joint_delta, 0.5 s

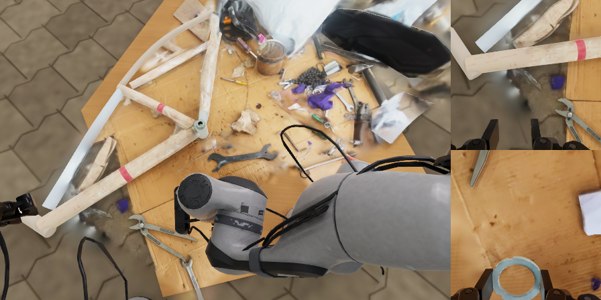R joints 36 -23 24 -169 13 141 -21, 162 -61 115, -4 -10 -99, 93 -38 0, 47. L joints 5 -52 -1 -153 -1 111 4, 327 327 362, 17 0 -98, 0 -100 0, 33. Camera 57 -29 951, 32 -17 -93, -46 -89 0

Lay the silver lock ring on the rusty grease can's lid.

R425499440534443466431461 L500500500500500500500501
